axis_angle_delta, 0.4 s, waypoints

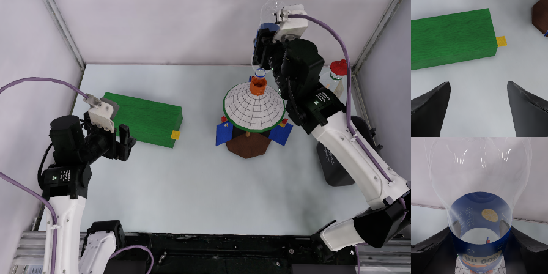R 416 -107 453, 98 18 1, 18 -98 0, 50. L 248 268 273, 84 -35 -42, -39 -92 -1, 66. Camera -180 27 983, 51 2 -86, 2 -100 -1

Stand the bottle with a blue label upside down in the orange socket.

right position: -0.1 0.1 -1.5; rotation: -0.03 0.05 1.00 0.5; gripper: 0.9
left position: 0.0 0.0 0.0; rotation: -0.27 0.89 -0.37 0.2; gripper: 6.6
